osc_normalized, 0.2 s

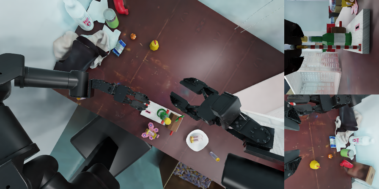R 505 139 322, -13 70 -70, 98 20 1, 42. L 367 148 160, 43 -89 -14, 90 44 0, 9. Camera 406 224 778, -4 -4 -100, 77 -63 0

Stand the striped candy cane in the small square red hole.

[0.000, 0.000, 0.000, 0.000, 0.000, 0.000, 0.01, -0.002, 0.002, 0.002, -0.002, 0.000, -0.012, 0.36]
